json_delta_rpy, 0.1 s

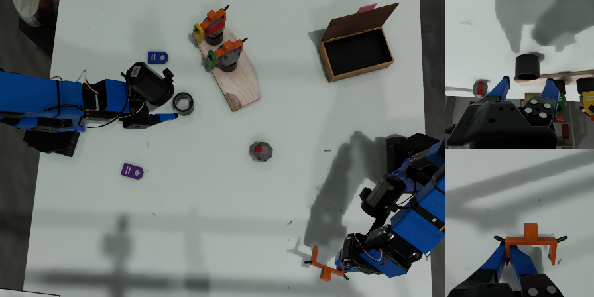R -181 -200 78, -32 19 -93, 25 96 11, 4. L 57 122 53, 17 -70 -69, 97 26 -2, 49. Camera -118 1 722, 16 2 -99, 12 -99 0

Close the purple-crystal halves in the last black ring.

{"right": {"grip": 0.00}, "left": {"position": {"x": -4.9, "y": -13.6, "z": 1.1}, "rotation": {"roll": -3.3, "pitch": -0.7, "yaw": -1.9}, "grip": 0.44}}
